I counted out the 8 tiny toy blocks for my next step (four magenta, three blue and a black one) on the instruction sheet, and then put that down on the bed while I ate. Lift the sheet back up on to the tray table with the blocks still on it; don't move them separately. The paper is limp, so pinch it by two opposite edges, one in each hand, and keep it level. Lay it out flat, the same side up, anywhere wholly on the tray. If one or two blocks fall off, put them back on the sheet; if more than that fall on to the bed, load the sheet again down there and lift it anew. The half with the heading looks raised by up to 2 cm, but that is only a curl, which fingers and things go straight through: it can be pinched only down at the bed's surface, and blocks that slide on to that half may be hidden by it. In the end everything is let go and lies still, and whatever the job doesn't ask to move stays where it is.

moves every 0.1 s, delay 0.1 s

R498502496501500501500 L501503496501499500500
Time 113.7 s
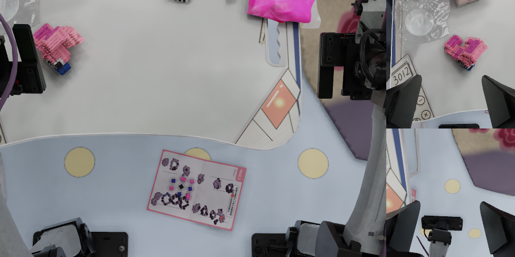C576 R565708322497589545600503502087 L431681324503557582600498498087

R497503492502500501500 L503507493501498501500
R494507482503500502500 L508515483501497501500
R491504473506499503500 L512515476504496501500
R489500471508499503500 L512511476506495501500
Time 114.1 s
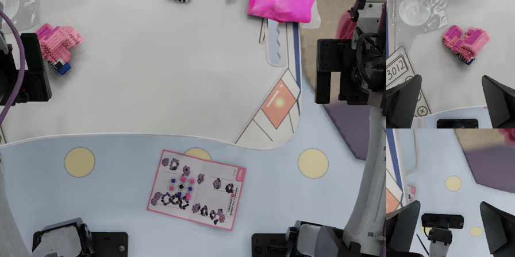C576 R565713319496591542600503502087 L433688321503561579600497498087

R489500472509500504491 L511510476507494501491
R488503473507500504491 L509513479506493501491
R488508472506501505494 L510519479504492500495
R490504481505500504500 L504511487504492500500
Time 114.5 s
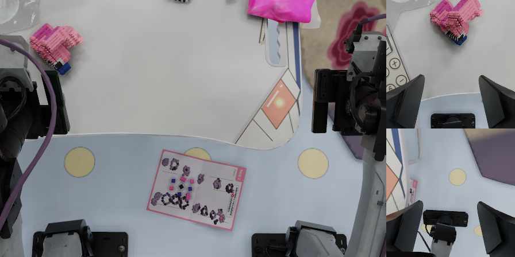C576 R562715309494589546600505502079 L439695311502561579600499499078

R489504481506502504493 L503511487505491500494
R487506480506502505493 L503514485506490499494
R484511473505503505500 L508523480504490499500
R482510473506504505494 L508523478505490498494
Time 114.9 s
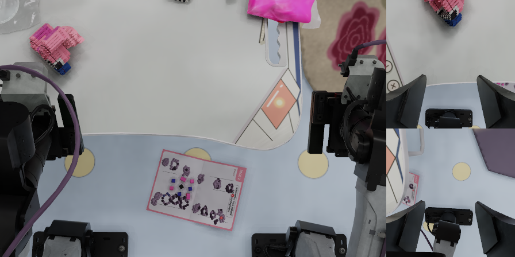C576 R560719301493588547600507501073 L443703304499562578600500501073

R481510475506506505494 L507522479506488498494
R481511478505506505500 L503523482505486497500
R483513480505509504494 L504526483504487497494
R485514482505512503494 L502528484504487497495
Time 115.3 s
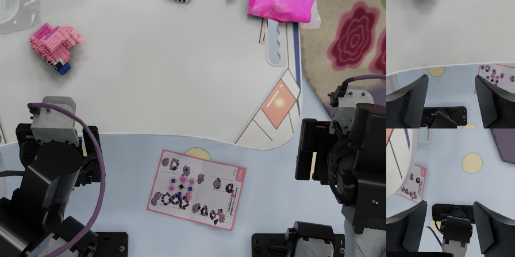C576 R554724292490586550599512499066 L451711296503560580600498498066

R487513483505514502500 L502528484504489497500
R488512486506516503494 L503528486503490497494
R489513488507518503494 L503528488502491497494
R489514490508519504500 L506530489501493498500
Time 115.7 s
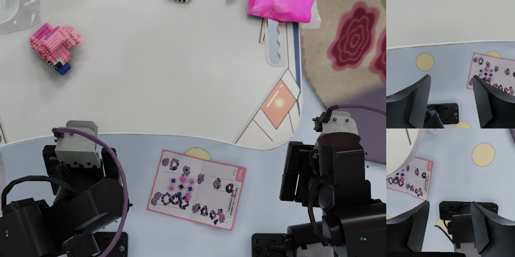C576 R547730284490585553599514496058 L459721290507560580600495496059

R486514492509518505493 L509533490501495499494
R486513493509518506493 L511534491501496500494
R487514493509519506500 L512533492501497499500
R488516491507518506493 L513533493501498499493
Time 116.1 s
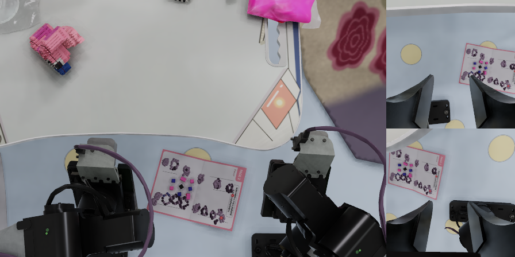C576 R538735279486582555598518498050 L465733285509563577600492494051

R487518491506516504494 L515533493501499498493
R486520492504515503500 L519533494501500498500
R484523491504513502492 L521534495501502497493
R484524491503511502492 L523536495500503497493
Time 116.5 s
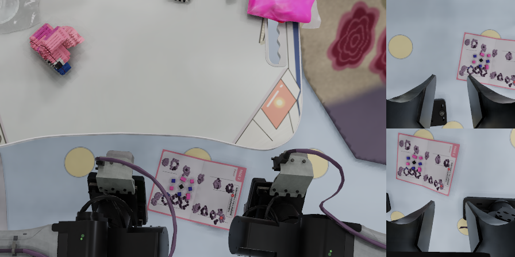C576 R529742272484581556597522495043 L470745282510564576600494492043

R483525490503508501495 L524537495499505496500
R489515496504507502500 L519524496499504496500
R486518498503505503492 L518526497497506497492
R485523499502504503492 L519530498496509498492
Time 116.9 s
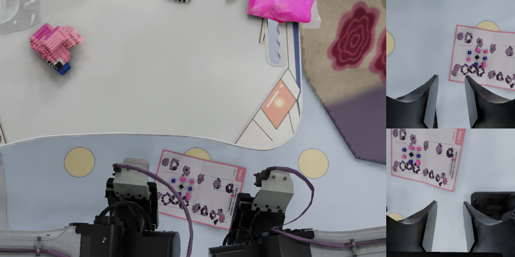C576 R524750267487582556597521492036 L476755280514565575599492489037

R483531497502502501495 L519539499495511501495
R485537501500500499500 L518538506494513502500
R488539507499500499500 L518535512493515502500
R491537510497499499500 L517531515493516502500
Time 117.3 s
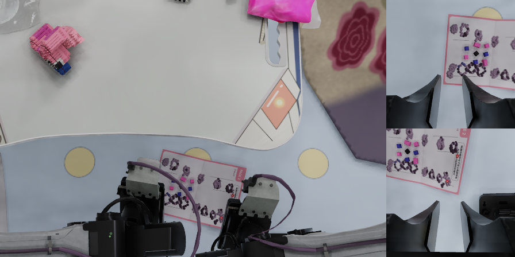C576 R520761266490582556598519490030 L479768282517570570598493483030

R497530516496500499500 L516521517493515503500
R501522519496499499500 L515512518493514503500
R505517520497499497500 L513506518494511503500
R505512516498497497500 L511503515495510502500
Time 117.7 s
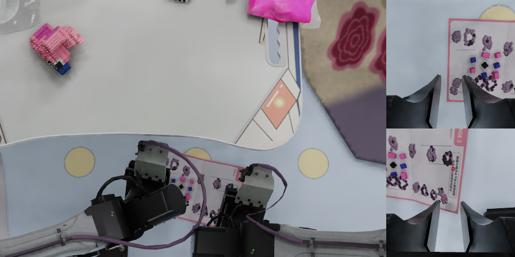C576 R520772272495584554597517483030 L479776288517577562597497478030

R503508512498496498500 L511500512496509501500
R505506509498498498500 L511494512498506499500
R507504507498499498500 L511491511499503498500
R509503506499500498500 L511489511500501498500
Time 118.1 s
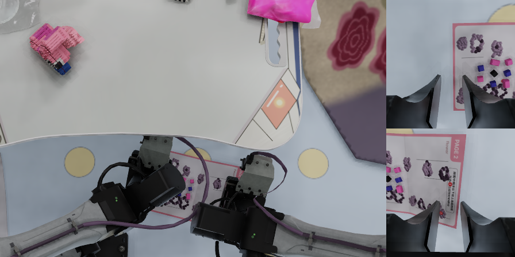C576 R521775277497585552597515481030 L478779291515581557597500474030

R510502505499501498500 L509490510500500498500
R510501505499502498500 L507491510500499499500
R510501505499503498500 L505491510499499499500
R509501504 L505492509
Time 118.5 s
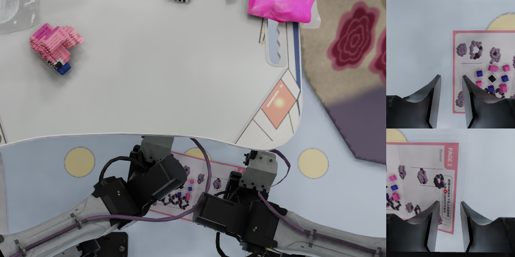C576 R523775279500586551597513478030 L479778294514582556597500476030

R507501501 L505493506
R505501499 L505494503
R505500499 L506494502
R504500499 L505494502
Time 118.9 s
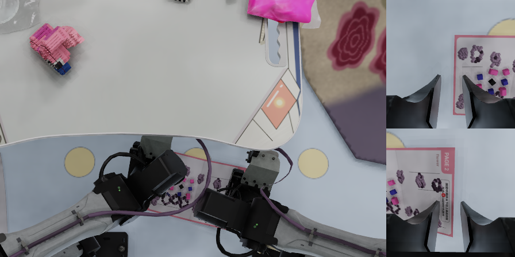C576 R524775280501586551596513476030 L479777295513582556597500477030

R505500499 L505494502
R504500499 L504495502
R503500499 L502497501
R502500499
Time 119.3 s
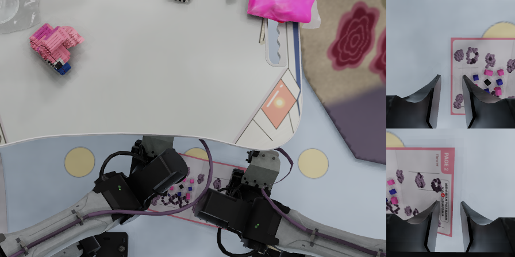C576 R524775280501586551596513477030 L480776296515582556597499476030

R502500499
R502500499 L498501499
R502500499 L498501499
R502500499
R502500499
R502500499
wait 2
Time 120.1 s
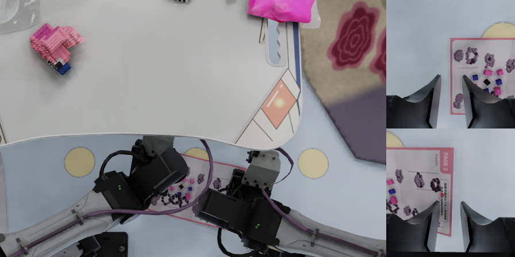C576 R524775280501586551596513477030 L480776295515582556597499475030

hold
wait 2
R499504500 L501504500
R498507500 L501508499
R497510499 L502510499
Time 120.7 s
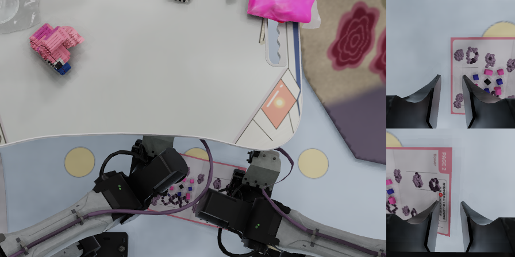C576 R525776279502586550597512477030 L480776295515582555597499475030

R495508500 L502509499
R493508501 L502510500
R492508502 L502512500
R492508502 L501512500
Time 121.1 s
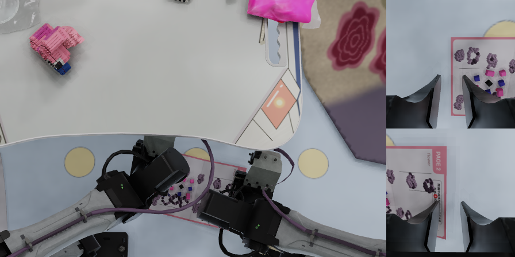C576 R526778279503587550597510477030 L480777295514583555597500475030

R492508502 L502511500
R492507502501501503500 L502509500502499498500
R492505502501501503500 L502508500
R492504502501501503500 L501507500
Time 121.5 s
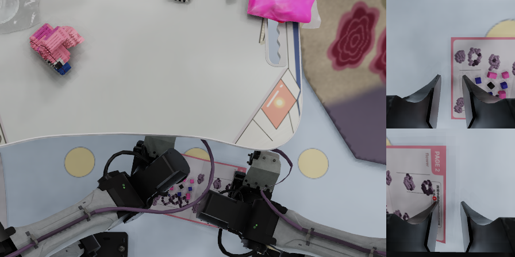C576 R526780279503587550597510477030 L480779295514583554597500475030

R493502502501501503500 L501506500
R493503501 L501506499
R494502501501501502495 L500506499501499499495
R494502501501501502495 L500506499501499499495
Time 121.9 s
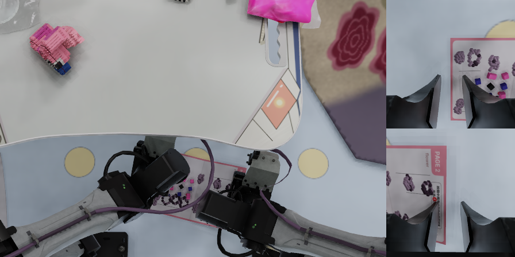C576 R526780279503587550597510477029 L480780295514583555597500475029

R495502501501501502490 L500504500501499499490
R497501501501501501490 L501501501502499499490
R498501501500501500490 L501500502502499499490
R499500501500501500491 L500499502501499500492
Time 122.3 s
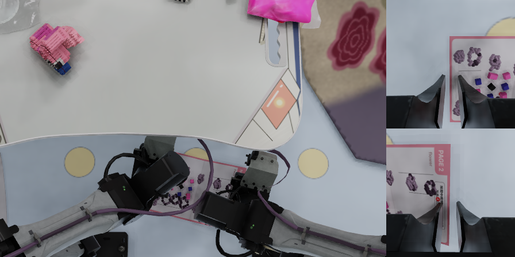C576 R524781279502587550596511476017 L481781295515582555597499475016

R500499501500500500492 L499500502501499500493
R500498501501500500494 L498499501501499501495
R500498501500500500495 L498500501500500501495
R500498501500500500495 L498500500500500501495
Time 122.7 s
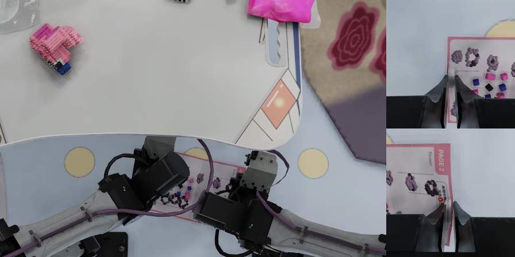C576 R524781279502587550596512476009 L481781295515582556597499476009

R500498501500500500495 L499500500500500501495
R500498501500500500505 L499500500500500501505
hold
hold
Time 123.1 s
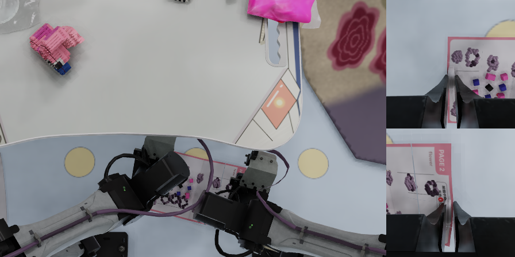C576 R524781279502587550596512476009 L481781295515582556597499476008

hold
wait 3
R501496499 L497498498
R503494498500500499500 L496496496499499501500
R502491496 L497491493498498501500
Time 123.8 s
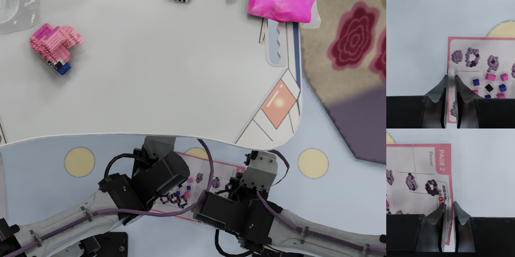C576 R524780279501586550596513476009 L480781295514582556597500477008

R502488495499499498500 L499487490498497500500
R501489493500499499500 L501484488499496498500
R500490492500499500500 L503483487499495496500
R500493489501499502500 L501486485498495494500
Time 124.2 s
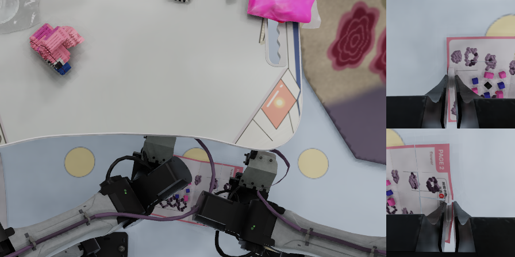C576 R523777278500586550597513478009 L480779293512582556598501478008

R501495489501499502500 L500489483498494493500
R501496488501499503500 L498490482498493493500
R502496489501500502500 L496491480498493494500
R502495489502500502500 L493492479497492494500
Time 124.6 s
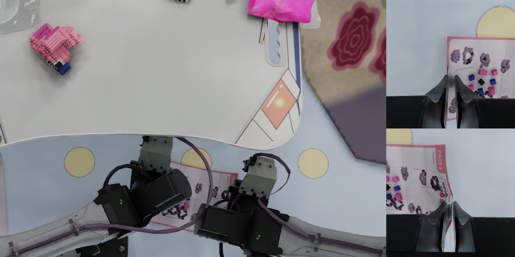C576 R522775274495586550597517482009 L481776288515581556598495481008

R502493489502500502500 L492491479497491494500
R501488489503499503500 L491488479497491494500
R500483490503499503500 L491485478498491494500
R499479490503499504500 L493478480498492493500
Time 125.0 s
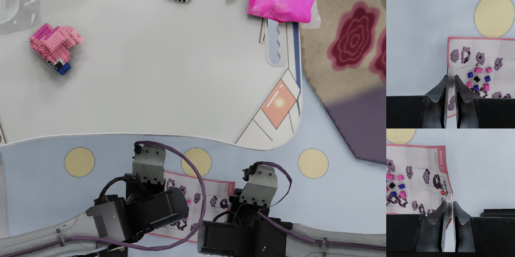C576 R521772270489586550597520487009 L480773281517581556598489486009

R500476491503500504500 L496471482499492492500
R500479493502500504500 L498472487499494492500
R500482496502500504500 L500476490499496493500
R502490500 L497485495499497496500
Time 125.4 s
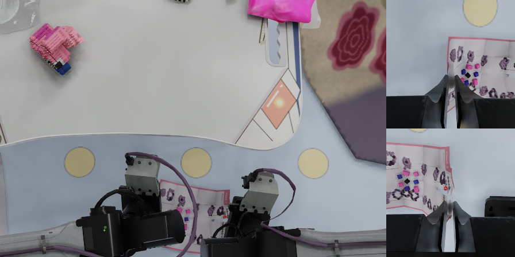C576 R519765266481585550596526491009 L482766276523579556597480489009

R503495501 L497490497499497498500
R503499502 L497493499
R502499502 L498493499
R501499502 L499493500
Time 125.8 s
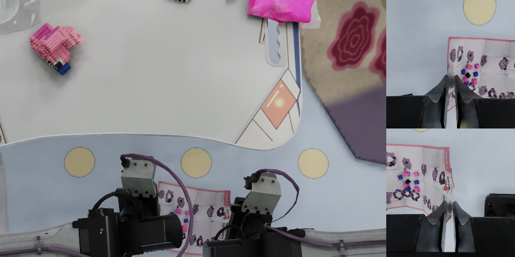C576 R519763265480585550596527491009 L481765275523579556597478491009

R501499502 L500493500
R501499502 L500494500
L499496500
hold
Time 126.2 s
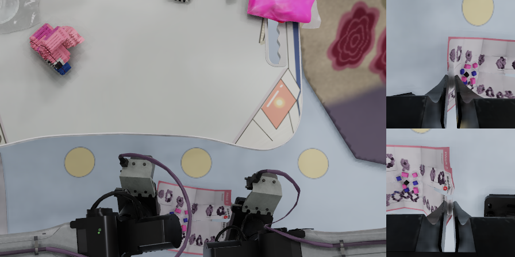C576 R519763266481584551596528491009 L481763275523579556597477492009

hold
hold
hold
hold
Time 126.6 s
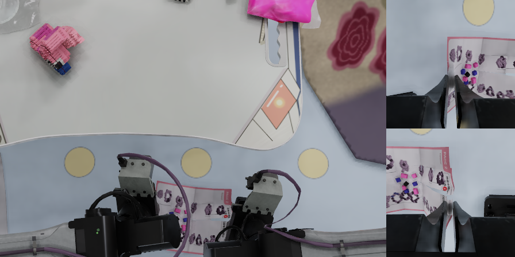C576 R519763266481584551596528491009 L480763275523579556597477492009

hold
R501497499 L498498499
R503495499 L495496498500498500500
R504487498501499500500 L493487496500497499500
R505481498501499501500 L491481494500496499500
R504471497501498503500 L491472493500496497500
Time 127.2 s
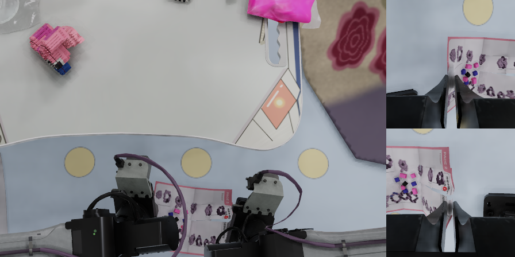C576 R519761265480583551596528492009 L480760274524579557597476493009

R505466498501498504500 L489468493500496497500
R505463499501498504500 L489465495500496497500
R505462500501498504500 L489464496500496498500
R505462501501498503500 L489463499500497498500
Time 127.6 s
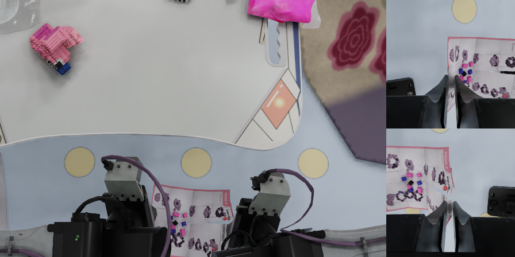C576 R518748264472581551593536495009 L480748271529577557594468495009

R505461502501497503500 L489463499500498499500
R505461503501497503500 L490464501500499500500
R504461504501496503500 L492464502501499501500
R504462505502495502500 L494465503501500502500
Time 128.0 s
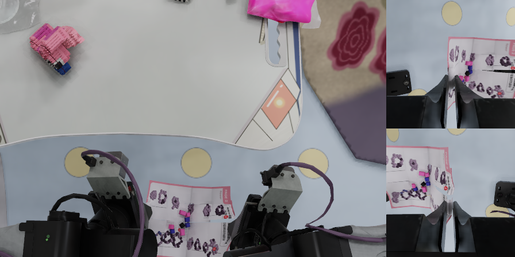C576 R518733264464579550590544496009 L479732271535575557591460497009

R503462506501495501500 L495466504500501502500
R502464506501494500500 L495466506
R499465505500493499500 L496467506500503503500
R497468503499491498500 L499468504498506504500
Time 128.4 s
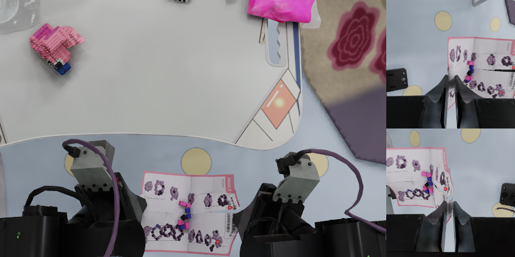C576 R519718267458574552586551497009 L477718273536572559589455499009

R494467502498489498500 L501470503497508504500
R493468503497488499500 L503471505497509504500
R491468504497487499500 L506471506497511504500
R490471509498486499500 L509474511497512505500
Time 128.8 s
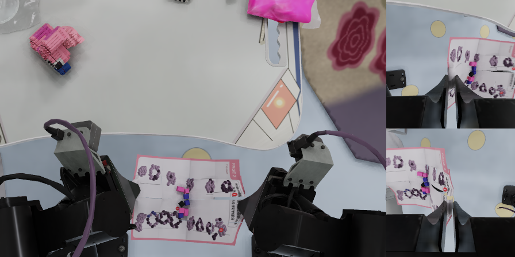C576 R521705272457573553585553497009 L476704278536571561589454501009

R487472513498485500500 L511475515497512505500
R487478521498486499500 L512482521497512505500
R485481525499486499500 L513485525498512505500
R484489516499486500500 L513493517498512504500
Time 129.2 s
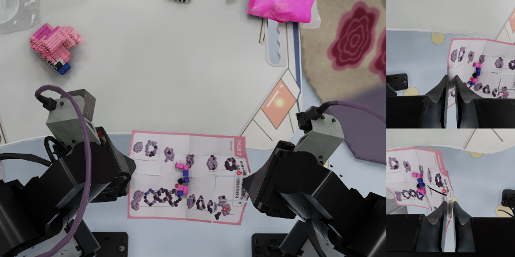C576 R521695280459574554585552494009 L475694286533572561590457503009

R485493520500487499500 L514496520499511503500
R489494527500490499500 L513498526499509503500
R491493526501492500500 L512498524499507502500
R490497531501492498500 L512498529500507502500
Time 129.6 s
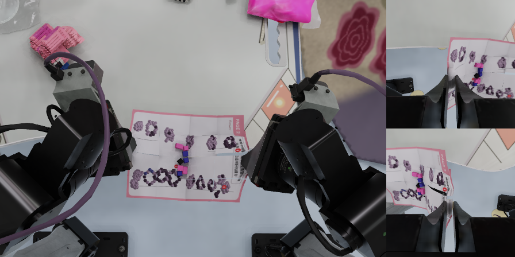C576 R521693289461576552588548495009 L475692295529575560593462502009

R490500534501492497500 L514501534500507503500
R491498529502493498500 L513500529501506501500
R492500533502494497500 L513501533502506501500
R492501537502493496500 L514501538502506501500
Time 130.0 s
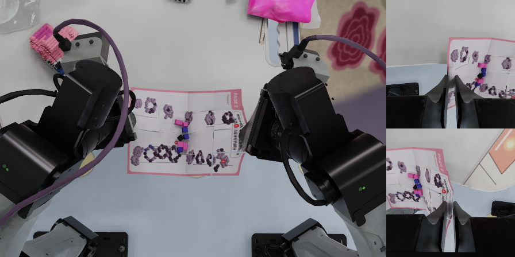C576 R520694298466580550591541495009 L475694303524578558595469504009

R494503545501495493500 L515502548503505502500
R494507549500495491500 L517505553503505503500
R495509548501495490500 L517506552503505503500
R498509549502496488500 L515504553504505503500
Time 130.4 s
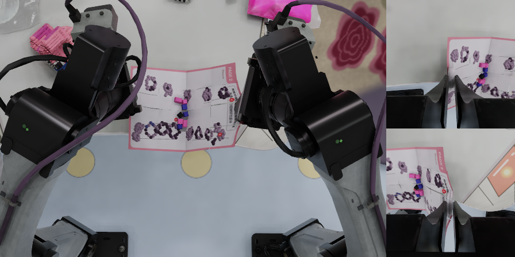C576 R518695310472583548594534497009 L475696315518581556597475505009

R499511545503496489500 L514506549505504503500
R499513542503497489500 L513511544505504503500
R501521532502498490500 L509518534504504504500
R502523526503498492500 L506522529504503505500
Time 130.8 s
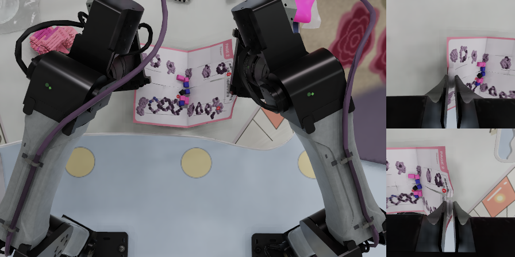C576 R518699321481586548597523498009 L477699326515581556598480503009

R500518520503497495500 L505520522503502504500
R499516516504497497500 L504519518503502503500
R499510514506497499500 L503516515504503502500
R500512512505497499500 L502517512504503502500
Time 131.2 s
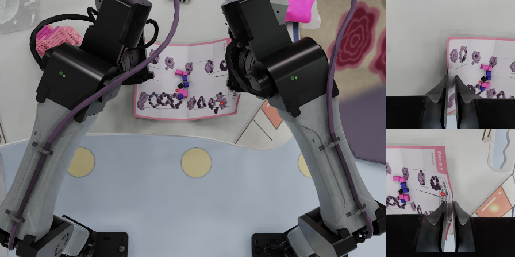C576 R519706324489588545599514497009 L476705329510583555599486503009

R499506511506497500500 L502509510505503501500
R499503510507497501500 L503504510506502500500
R499503509506497501500 L503503509506502500500
R500504509505498501500 L503507508504502500500
